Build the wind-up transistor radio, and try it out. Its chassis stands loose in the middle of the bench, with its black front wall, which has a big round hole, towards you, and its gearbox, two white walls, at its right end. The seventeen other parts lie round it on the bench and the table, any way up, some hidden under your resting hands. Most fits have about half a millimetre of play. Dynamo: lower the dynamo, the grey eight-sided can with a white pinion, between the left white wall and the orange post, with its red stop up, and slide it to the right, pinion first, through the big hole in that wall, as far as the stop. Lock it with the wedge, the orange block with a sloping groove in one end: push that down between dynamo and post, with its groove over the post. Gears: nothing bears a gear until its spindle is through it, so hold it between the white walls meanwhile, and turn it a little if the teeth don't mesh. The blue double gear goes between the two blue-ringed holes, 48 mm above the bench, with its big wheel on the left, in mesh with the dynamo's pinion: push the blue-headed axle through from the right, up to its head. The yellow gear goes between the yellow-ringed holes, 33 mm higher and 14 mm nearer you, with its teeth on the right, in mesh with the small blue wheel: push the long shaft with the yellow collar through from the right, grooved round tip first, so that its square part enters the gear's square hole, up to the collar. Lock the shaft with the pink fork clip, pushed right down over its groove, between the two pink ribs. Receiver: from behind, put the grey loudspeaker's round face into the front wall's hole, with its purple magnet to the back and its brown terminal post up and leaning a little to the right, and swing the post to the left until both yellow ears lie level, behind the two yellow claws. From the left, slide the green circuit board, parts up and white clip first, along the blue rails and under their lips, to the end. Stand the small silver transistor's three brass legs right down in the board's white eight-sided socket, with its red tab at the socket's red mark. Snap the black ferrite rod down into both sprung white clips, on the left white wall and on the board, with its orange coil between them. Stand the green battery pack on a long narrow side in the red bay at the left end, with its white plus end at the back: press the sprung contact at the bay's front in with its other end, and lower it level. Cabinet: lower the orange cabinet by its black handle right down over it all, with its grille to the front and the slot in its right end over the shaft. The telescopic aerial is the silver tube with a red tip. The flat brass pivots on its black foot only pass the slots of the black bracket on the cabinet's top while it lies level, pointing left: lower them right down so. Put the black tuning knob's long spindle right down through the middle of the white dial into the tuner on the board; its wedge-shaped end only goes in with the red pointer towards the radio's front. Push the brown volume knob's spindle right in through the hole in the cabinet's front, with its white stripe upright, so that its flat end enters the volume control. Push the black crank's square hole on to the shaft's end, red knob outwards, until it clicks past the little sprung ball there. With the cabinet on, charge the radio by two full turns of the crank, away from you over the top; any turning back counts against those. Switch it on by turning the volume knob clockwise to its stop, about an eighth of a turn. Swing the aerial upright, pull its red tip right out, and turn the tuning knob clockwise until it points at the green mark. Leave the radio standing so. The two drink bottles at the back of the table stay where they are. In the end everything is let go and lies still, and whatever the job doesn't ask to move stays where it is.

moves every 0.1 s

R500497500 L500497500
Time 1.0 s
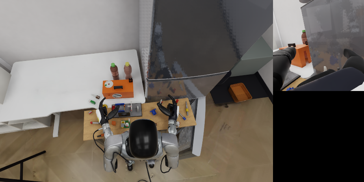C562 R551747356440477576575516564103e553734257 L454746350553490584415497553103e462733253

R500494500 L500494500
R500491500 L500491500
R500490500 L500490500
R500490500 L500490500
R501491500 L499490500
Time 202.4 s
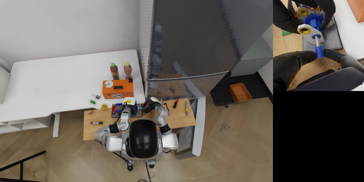C562 R515767350428569491512525596016e553738286 L498766348539592504498497600029e448728295

hold
R501501499
R502502499
R502502499
R501501498
R500501498
R500500498
R499500499
R500499500
R500500500
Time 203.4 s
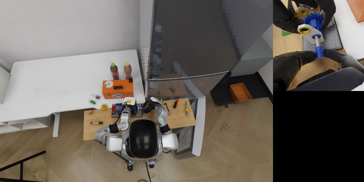C562 R515767350428569491512525596016e553738286 L498766348539592504498497600029e448728295

R500500501
R499501501
hold
R499502500
R498502499
R498502499
R499501499
R499500499
hold
R499499500
R499499501
R499499501
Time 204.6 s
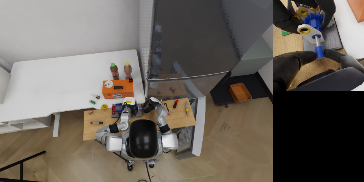C562 R515767350428569491512525596016e552738286 L498766348539592504498497600029e448728295

R499500502
R499500502
R499501502
R498501501
R498500500
hold
hold
hold
hold
L500499501
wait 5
R501501500
R503501501
R502501500
R501501498
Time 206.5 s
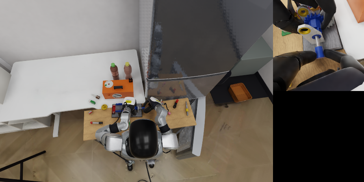C562 R515767350429569491512524596016e552738286 L498766348538592503498497600029e448728295

R501500498
hold
R500499499
R500498500
R500499501
hold
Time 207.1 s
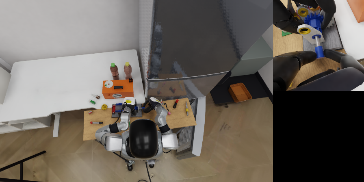C562 R515767350428569491512525596016e552738286 L498766348539592503498497600029e448728295

R499500501
R499501501
R499501500
R499502499
R499501499
R499500498
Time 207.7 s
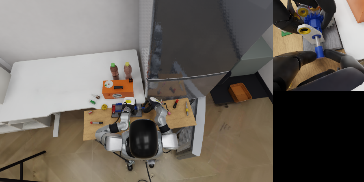C562 R515767350428569491512525596016e552738286 L498766348538592504497497600029e448728295

R499500498
R499499499
R499498499
R499498500
R499498501
